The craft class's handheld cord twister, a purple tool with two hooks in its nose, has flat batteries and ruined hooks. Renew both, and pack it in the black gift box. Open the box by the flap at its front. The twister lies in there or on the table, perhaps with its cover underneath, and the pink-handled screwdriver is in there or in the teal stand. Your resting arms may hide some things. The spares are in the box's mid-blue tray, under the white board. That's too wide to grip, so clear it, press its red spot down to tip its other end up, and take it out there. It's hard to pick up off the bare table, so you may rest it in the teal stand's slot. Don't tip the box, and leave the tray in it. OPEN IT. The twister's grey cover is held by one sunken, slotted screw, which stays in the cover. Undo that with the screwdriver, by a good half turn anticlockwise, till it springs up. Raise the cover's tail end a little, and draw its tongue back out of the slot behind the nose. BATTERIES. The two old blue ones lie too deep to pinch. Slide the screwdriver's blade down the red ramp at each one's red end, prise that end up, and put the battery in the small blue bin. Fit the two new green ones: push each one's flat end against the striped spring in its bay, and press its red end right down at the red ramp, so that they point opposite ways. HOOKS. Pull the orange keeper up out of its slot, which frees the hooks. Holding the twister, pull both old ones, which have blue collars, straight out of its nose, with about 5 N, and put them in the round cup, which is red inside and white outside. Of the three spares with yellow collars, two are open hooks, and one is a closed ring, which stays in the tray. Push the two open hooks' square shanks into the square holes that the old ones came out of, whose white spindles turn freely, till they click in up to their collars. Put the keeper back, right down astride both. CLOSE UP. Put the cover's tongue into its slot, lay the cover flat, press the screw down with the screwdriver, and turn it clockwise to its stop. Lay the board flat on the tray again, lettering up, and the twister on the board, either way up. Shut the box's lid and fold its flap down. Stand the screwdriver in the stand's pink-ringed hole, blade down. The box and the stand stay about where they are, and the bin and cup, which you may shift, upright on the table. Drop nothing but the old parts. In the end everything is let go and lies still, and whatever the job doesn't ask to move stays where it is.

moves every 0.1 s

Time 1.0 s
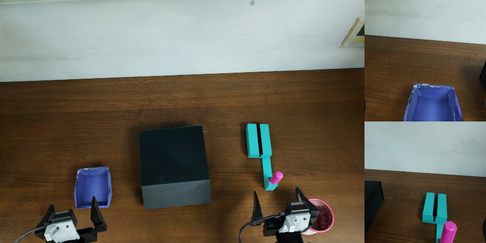C562 R556687302489510599599496511103 L429695296481517597598497520103

R492504504497493489500
R484508508495485477500
R477509511495478469500
R472502511498473465500
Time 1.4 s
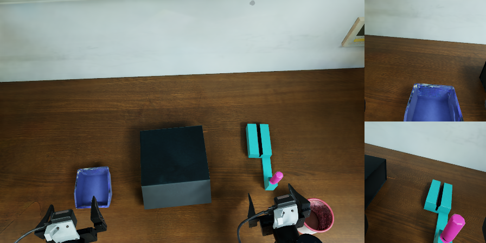C562 R554694304482522596596483522103 L429695296481517597598497520103

R469494511503468464500
R468491512506466465500
R467492512509464466500
R467493513511462467500
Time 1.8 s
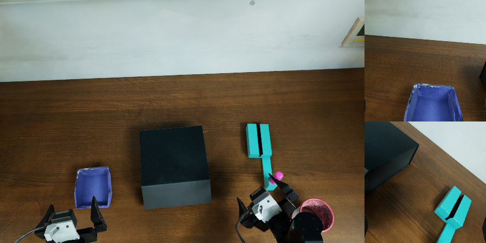C562 R544700308460537584570453554103 L429695296481517597598497520103

R467493514514460469500
R466493515517458471500
R466493515520456474500
R465492515523455477500
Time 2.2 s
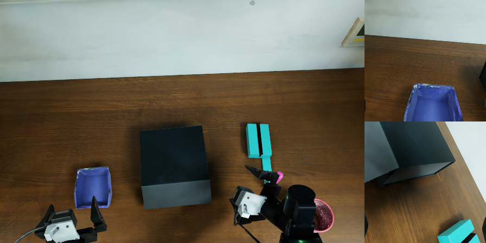C562 R535705311441546566529436571103 L429695296481517597598497520103

R464495515526455481500
R464499514528455484500
R463506512528457489500
R464508512530458492500
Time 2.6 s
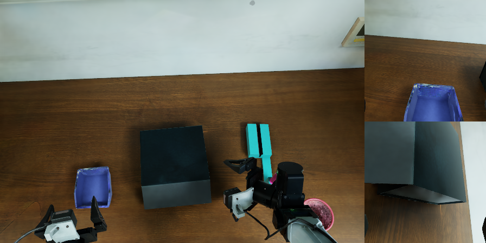C562 R526711316425546547490422561103 L429695296481517597598497520103

R473522508524468496500
R480533504519477499500
R487524500511486501500
R491511495505491501500
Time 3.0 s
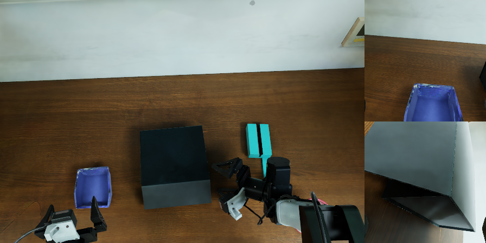C562 R522722318418542538476414545103 L429695296481517597598497520103

R493496496504494502500
R494494498504495502500
R494495498503496502500
R494495498502496502500
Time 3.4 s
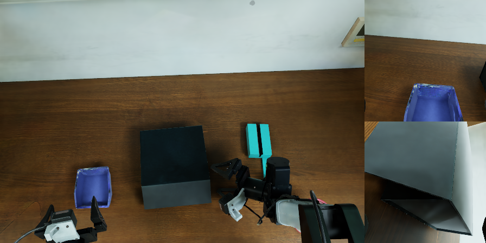C562 R522721318417541537476413542103 L429695296481517597598497520103

R495496498501497502500
R497497499
R499498500
R499499501
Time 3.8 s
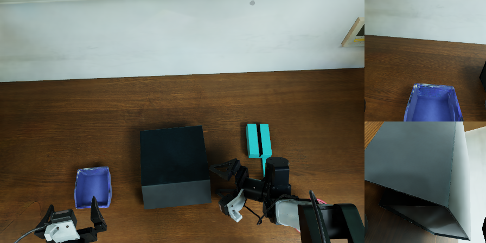C562 R520721317415539535476412541103 L429695296481517597598497520103

hold
hold
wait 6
R490505500500498500500
R480509498500497500500
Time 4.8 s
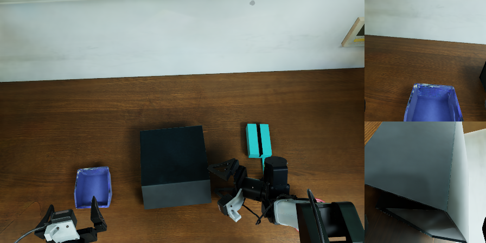C562 R518721317414538534475411538103 L429695296481517597598497520103

R472509494497492500500
R471506492494490500500
R479493490495492500500
R487481486497495500500
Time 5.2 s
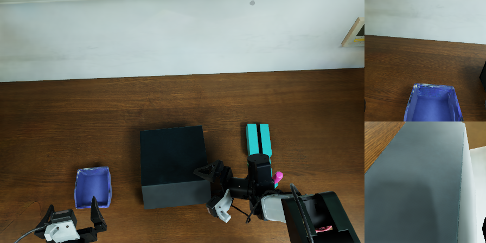C562 R509723313411540522471414541103 L429695296481517597598497520103

R496469485494500502500
R500455489493504504500
R503453497486507507500
R504455502480509508500
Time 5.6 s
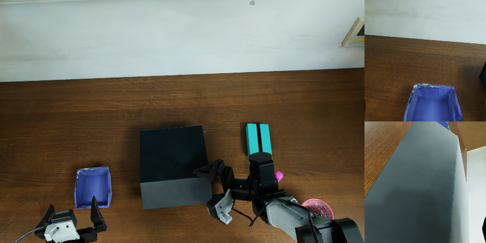C562 R509712310411541520474418552103 L429695296481517597598497520103

R505454511476511510500
R506450516475512511500
R507449520474513513500
R508450522473513513500
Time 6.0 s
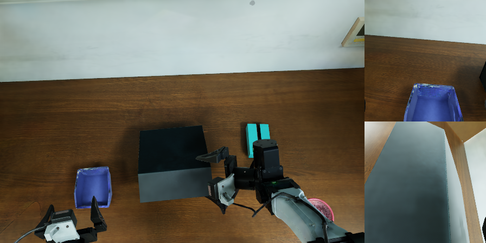C562 R509700314410539518487435575103 L429695296481517597598497520103

R508452523470513514500
R508453524469512515500
R507457527467511516500
R506463527464511516500
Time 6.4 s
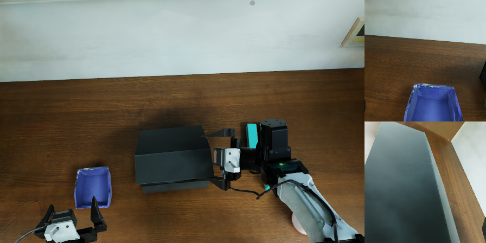C562 R510685323407531519504458591103 L429695296481517597598497520103

R503471528461510517500
R501474529459509517500
R498476531459508518500
R496477533459508518500
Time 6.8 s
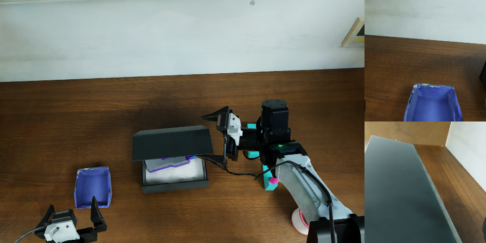C562 R508676334404522517515492598103 L429695296481517597598497520103

R494480533457507518500
R491483533455506519500
R492487535454505518500
R492491536451503518500
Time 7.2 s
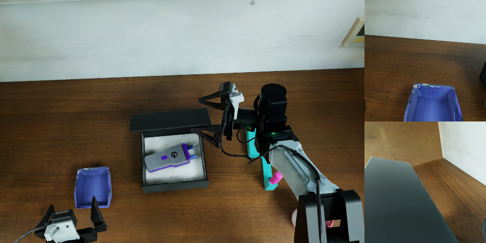C562 R506670348402509517519527594103 L429695296481517597598497520103

R494494539451502518500
R497496541451501518500
R499499543450501517500
R501501546450500516500
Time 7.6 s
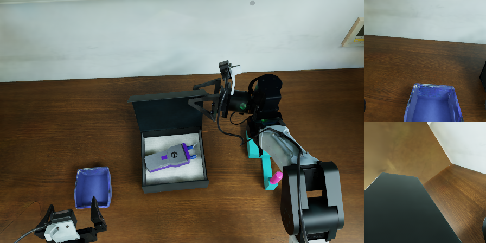C562 R504668362401498516511562577103 L429695296481517597598497520103

R502505549453501514500
R503508551456501512500
R503515551461503508500
R502519550465505505500
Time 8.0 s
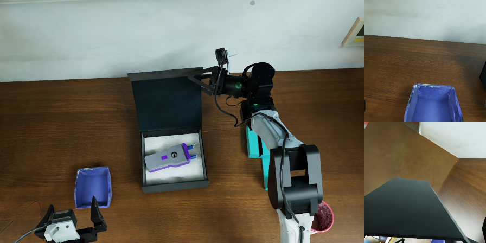C562 R502672378401496516503589545103 L429695296481517597598497520103

R502530543470509501482
R502539539476513497482
R501547534481515494481
R499552532487516491489
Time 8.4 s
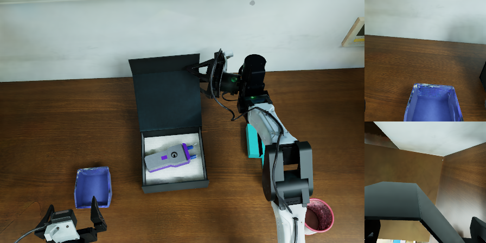C562 R502686389403506525509599512078 L429695296481517597598497520103

R497554529490517490486
R495556527492517489491
R495557520490517489486
R496558515488517489490
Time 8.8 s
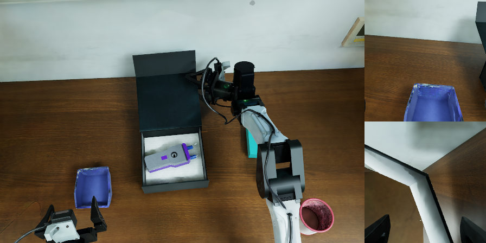C562 R502704396410520539520598496060 L429695296481517597598497520103

R498559505486517490484
R499562496483517490488
R500561486481516491482
R503551483483514492488
